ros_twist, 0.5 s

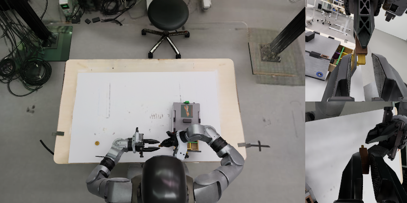R 173 -22 153, -21 73 -66, 24 69 68, 9. L 172 7 146, 1 -100 5, -94 1 33, 24. Camera 65 38 1115, 31 -1 -95, -1 -100 1

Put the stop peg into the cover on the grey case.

right_twist: {linear: {x: 0.000, y: 0.000, z: 0.000}, angular: {x: 0.00, y: 0.00, z: 0.00}}
right_gripper: {position: 0.000}
left_twist: {linear: {x: 0.000, y: 0.006, z: -0.001}, angular: {x: 0.00, y: 0.00, z: 0.00}}
left_gripper: {position: 0.024}
